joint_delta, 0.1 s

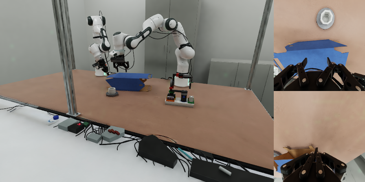R joints 55 -10 -11 -163 64 155 62, 247 -231 100, -12 44 -89, -97 -25 1, 0. L joints -51 26 4 -96 -15 112 -53, 395 38 180, -26 -5 -96, 23 -97 -1, 80. Camera 1665 804 487, -85 -41 -32, -43 90 0

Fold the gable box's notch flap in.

R486541460537537461412499 L452418506362555610425499
